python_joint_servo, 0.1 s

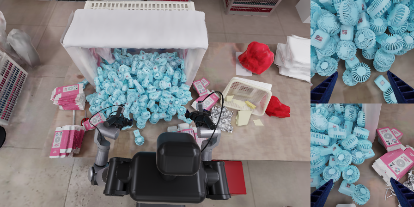R joints -11 -7 -7 -137 -13 88 -94, 439 -226 263, 79 10 -60, 14 -99 1, 103. L joints -2 31 15 -136 42 90 89, 376 272 232, 61 -20 -77, -29 -96 2, 92. Camera -8 58 1348, 41 0 -91, 2 -100 1
right.servo_j([-0.192, -0.114, -0.130, -2.393, -0.230, 1.532, -1.637])
right.gripper.move(0.103)
left.servo_j([-0.042, 0.536, 0.259, -2.368, 0.724, 1.576, 1.559])
left.gripper.move(0.092)

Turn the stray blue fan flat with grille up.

left.servo_j([-0.040, 0.530, 0.183, -2.405, 0.677, 1.651, 1.507])
